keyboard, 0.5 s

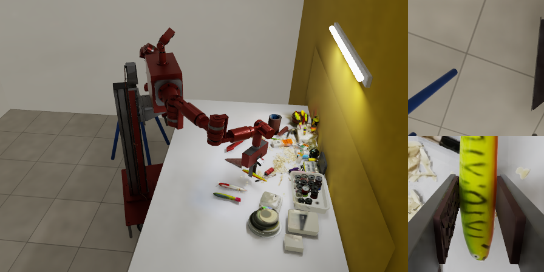R 249 1207 1422, -3 100 2, -67 0 -74, 22. L -295 1476 2367, 17 98 4, 24 0 -97, 94. Base. Head -24 39. Camera 1259, 0 56 83, 100 0 0

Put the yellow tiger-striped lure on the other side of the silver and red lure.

R> a86 f13 w23 i2 q20 j3 x14
